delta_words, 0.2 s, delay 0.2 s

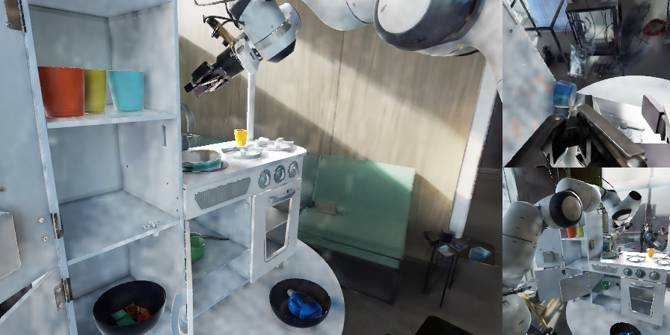R -168 27 909, -80 58 15, 33 23 92, 52. Camera 672, 1 27 96, 100 -4 0

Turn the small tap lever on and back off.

R right 11 down 104 away 42 tipaway 12 ccw 20 tipleft 7 close 1
